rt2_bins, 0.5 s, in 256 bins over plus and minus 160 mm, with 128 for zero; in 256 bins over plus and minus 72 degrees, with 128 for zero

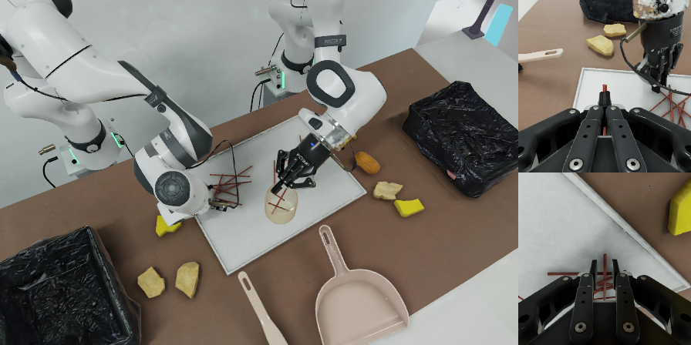R 431 -148 25, -27 24 -93, -68 -74 1, 22. L 545 2 173, 12 -81 -57, -99 -16 1, 2. Camera 906 -237 961, -46 24 -85, 46 89 0

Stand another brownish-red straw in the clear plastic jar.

0 128 128 126 128 128 128 190 128 131 113 128 128 128 255
